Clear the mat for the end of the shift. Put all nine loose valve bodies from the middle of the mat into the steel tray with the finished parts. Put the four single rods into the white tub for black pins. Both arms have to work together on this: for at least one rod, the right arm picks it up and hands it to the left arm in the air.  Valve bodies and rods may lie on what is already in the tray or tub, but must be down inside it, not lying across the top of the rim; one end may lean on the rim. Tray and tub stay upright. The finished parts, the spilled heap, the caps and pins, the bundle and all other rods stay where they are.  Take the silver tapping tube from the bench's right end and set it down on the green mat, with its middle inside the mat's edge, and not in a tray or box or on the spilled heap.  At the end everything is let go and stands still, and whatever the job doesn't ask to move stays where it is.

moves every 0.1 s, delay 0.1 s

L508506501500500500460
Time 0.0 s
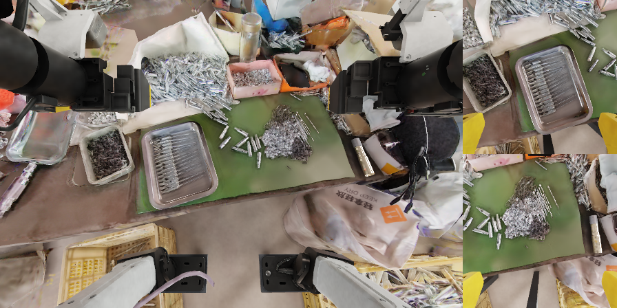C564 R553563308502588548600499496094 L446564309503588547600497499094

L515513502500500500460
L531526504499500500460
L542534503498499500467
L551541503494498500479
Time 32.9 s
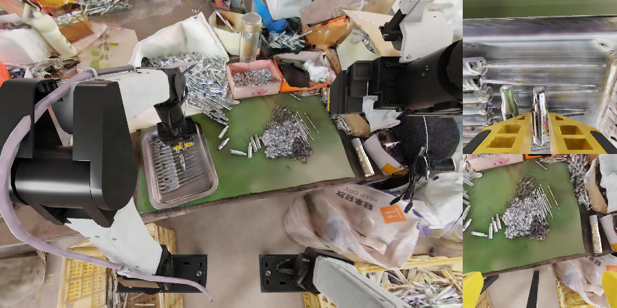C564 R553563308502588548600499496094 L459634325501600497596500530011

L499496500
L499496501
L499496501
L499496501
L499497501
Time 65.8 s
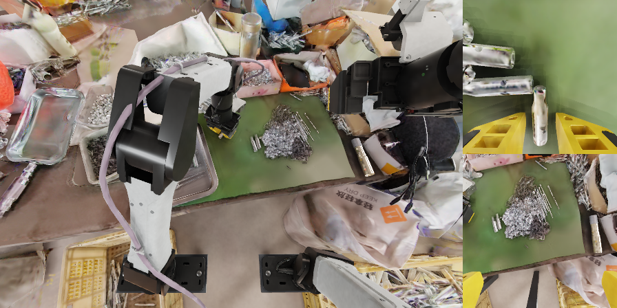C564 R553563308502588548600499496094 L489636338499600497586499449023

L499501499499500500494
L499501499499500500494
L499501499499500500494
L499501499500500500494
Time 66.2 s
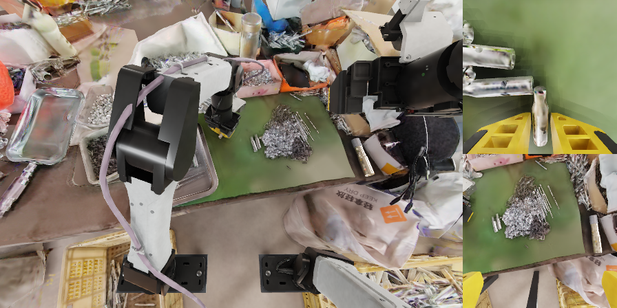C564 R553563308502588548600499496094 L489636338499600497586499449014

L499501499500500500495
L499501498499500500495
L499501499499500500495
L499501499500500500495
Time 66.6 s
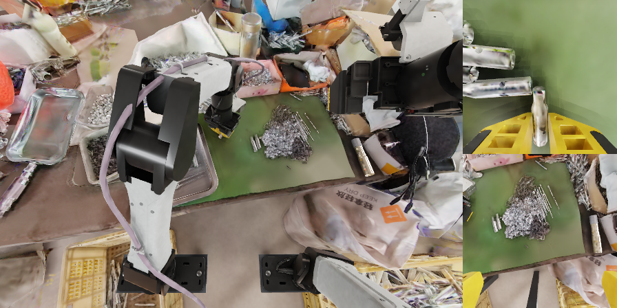C564 R553563308502588548600499496094 L489636338499600497586499449011

L499501500500500500507
L499501498
L499501499
L499501499
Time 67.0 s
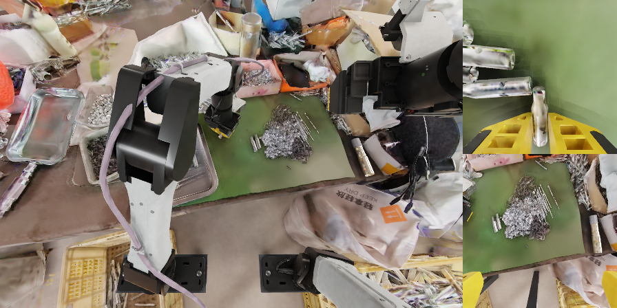C564 R553563308502588548600499496094 L489636338499600497586499449011

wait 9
L500490499
L500479499
L498465497501496500500
L497453499504493499500
L490455490507483499500
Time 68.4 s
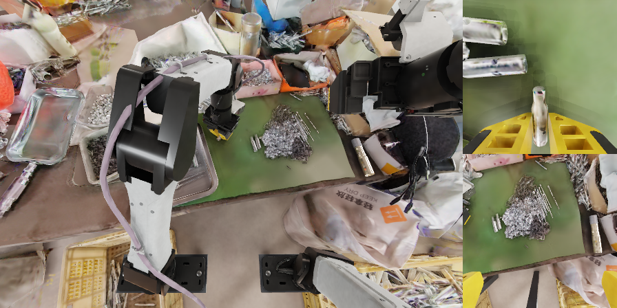C564 R553563308502588548600499496094 L488634334497599490586498449011

L485455482510474498500
L472462463510466498500
L463473452509462499500
L458481441507460499500
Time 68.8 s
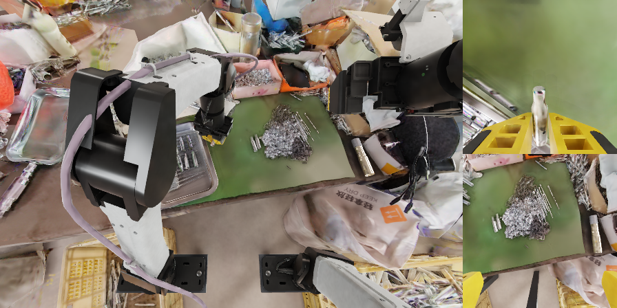C564 R553563308502588548600499496094 L482627323498600492595500468011

L458484439507460500500
L464487448507461500500
L469491458507461500500
L478505473507469499500
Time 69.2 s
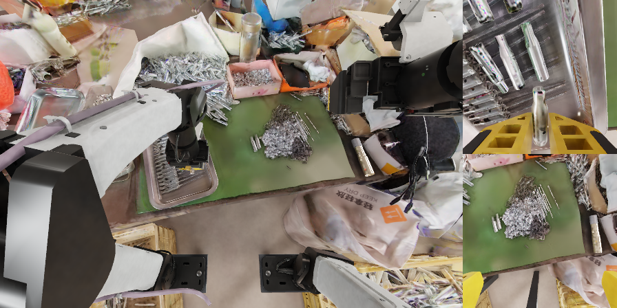C564 R553563308502588548600499496094 L468625301499600493600502505011

L484517481506477499500
L492520490504486499500
L496518495503491499500
L499508502504494499500
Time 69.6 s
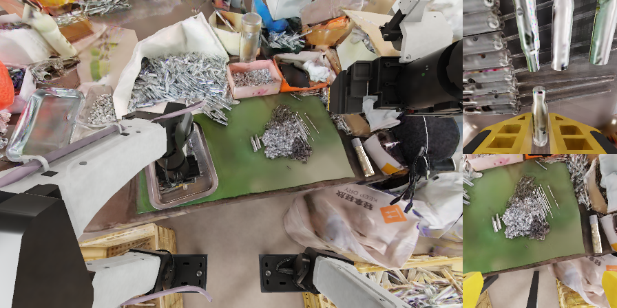C564 R553563308502588548600499496094 L464632294499600495597502525011

L499502502503495500500
L499498502502496500500
L499497503503496500500
L499497503503497499500
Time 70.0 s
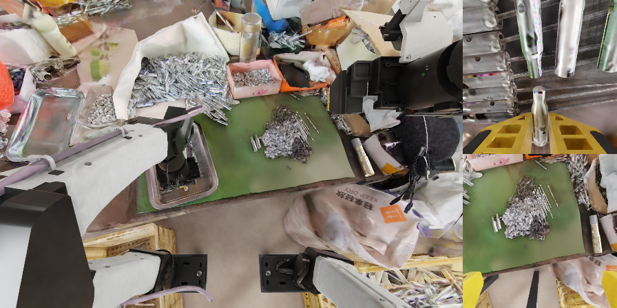C564 R553563308502588548600499496094 L463634293499600496596502527011

L499497503503497499500
L499497503503497499500
L500496502502498500500
L500496502
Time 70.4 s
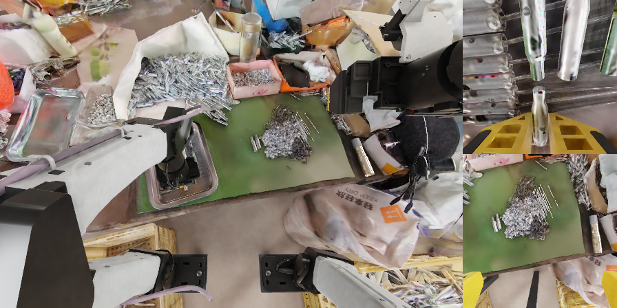C564 R553563308502588548600499496094 L463634294500600497596501529011

L500497502
L501498501
hold
hold
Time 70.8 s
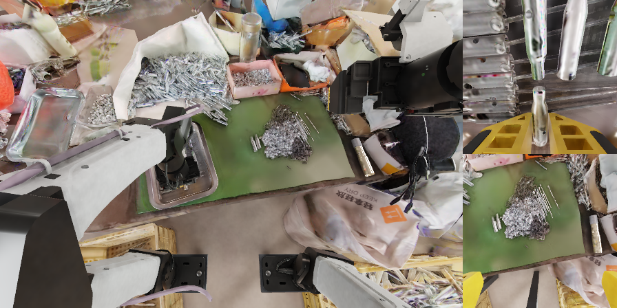C564 R553563308502588548600499496094 L463633294500600498595501530011

hold
hold
L500488501500501500514
L500478501500501500508
L507467509
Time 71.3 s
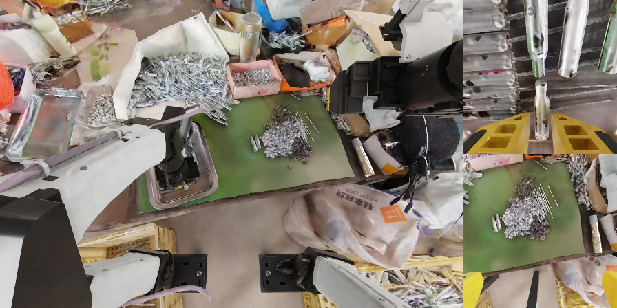C564 R553563308502588548600499496094 L463632293500600497595501530019

L513461518505501499500
L525470527505502498500
L536480531505502498500
L550491539503502499500
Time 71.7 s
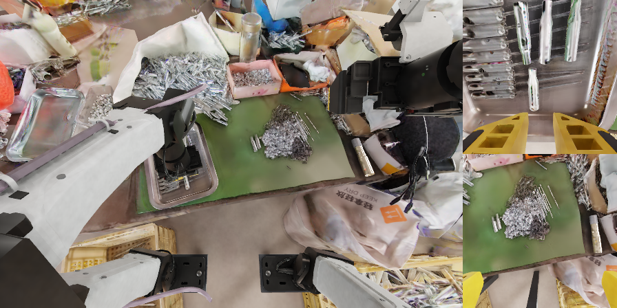C564 R553563308502588548600499496094 L467622298500600501596499529019

L559500543500501499500
L565502547499501499500
L567502548500500499500
L564502546501500499500
